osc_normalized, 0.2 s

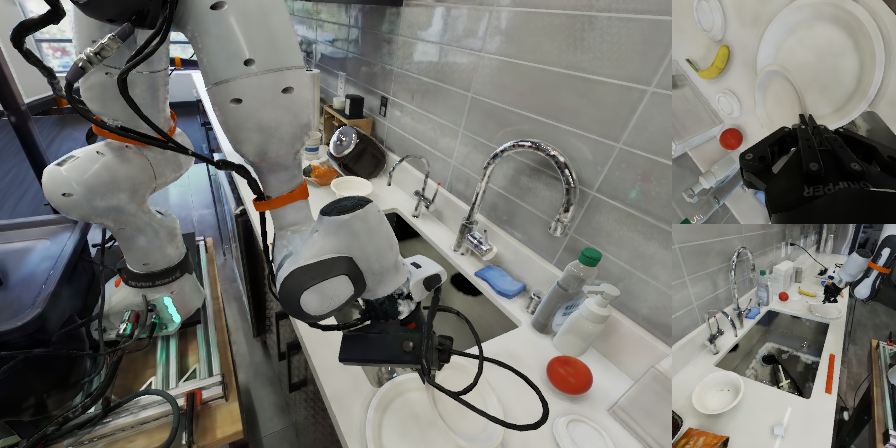R 414 -388 266, 37 -32 -87, -63 60 -49, 8. Camera 132 -616 787, 32 76 -57, 93 -36 5

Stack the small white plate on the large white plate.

[-0.114, -0.031, -0.028, -0.016, 0.027, -0.062, 1.00]
